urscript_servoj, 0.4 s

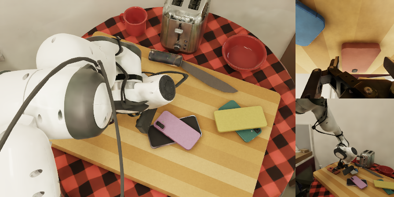R joints 29 50 -17 -108 83 129 -148, 535 236 62, -6 62 -78, -100 -9 1, 87. Camera 98 -146 1146, 43 21 -88, 44 -90 0
servoj([0.5128, 0.8760, -0.3044, -1.8932, 1.4530, 2.2486, -2.5785])
rq_move(2)

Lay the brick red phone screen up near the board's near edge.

servoj([0.5060, 0.9101, -0.2972, -1.8691, 1.4708, 2.2570, -2.5958])
